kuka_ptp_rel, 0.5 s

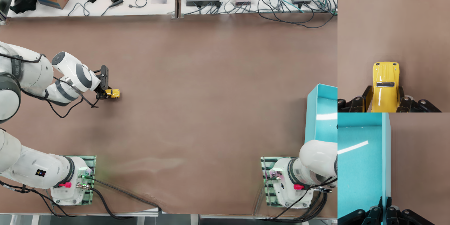R joints -23 -5 -39 -151 0 143 -45, 199 -877 113, 1 10 -99, -28 -96 -10, 5. L joints -16 10 -2 -149 -50 160 113, 414 379 43, 2 -30 -95, -100 -9 0, 43. Camera -65 20 1048, 34 3 -94, 1 -100 -3

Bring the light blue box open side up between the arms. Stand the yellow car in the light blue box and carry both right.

R: PTP_REL {A1 -0.50, A2 -6.00, A3 7.21, A4 -6.47, A5 -1.21, A6 0.91, A7 8.22}
R: GRIP(0.0)
L: PTP_REL {A1 0.45, A2 -6.36, A3 -0.11, A4 -0.48, A5 7.64, A6 -4.67, A7 -8.08}
L: GRIP(1.8)
